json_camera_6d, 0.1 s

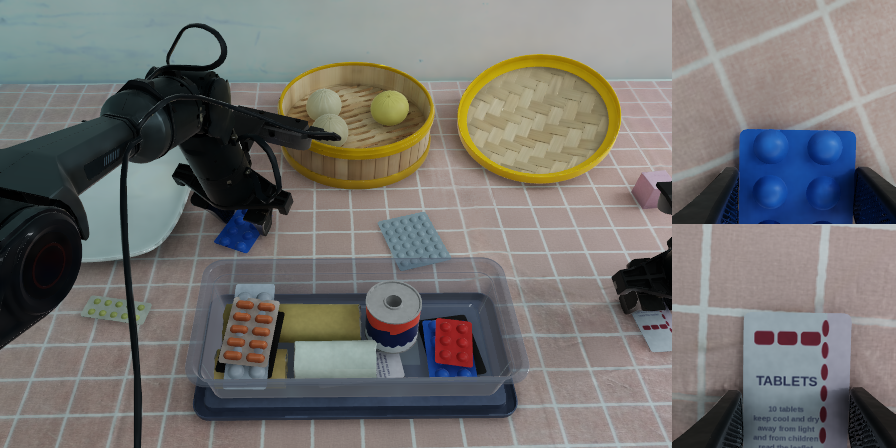R 351 84 628, -3 46 89, 99 -8 7, 43. L -113 -8 712, 10 48 87, 93 27 -25, 46. Camera 526, 0 -69 -73
{"right": {"position": [0.351, 0.084, 0.628], "rotation": [-0.101, -0.887, 0.451, 0.995, -0.078, 0.068], "gripper": 0.043}, "left": {"position": [-0.113, -0.008, 0.712], "rotation": [0.360, -0.835, 0.417, 0.928, 0.273, -0.255], "gripper": 0.046}}

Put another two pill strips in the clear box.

{"right": {"position": [0.349, 0.076, 0.614], "rotation": [-0.102, -0.877, 0.470, 0.994, -0.078, 0.070], "gripper": 0.000}, "left": {"position": [-0.114, -0.016, 0.700], "rotation": [0.362, -0.831, 0.423, 0.928, 0.277, -0.251], "gripper": 0.000}}
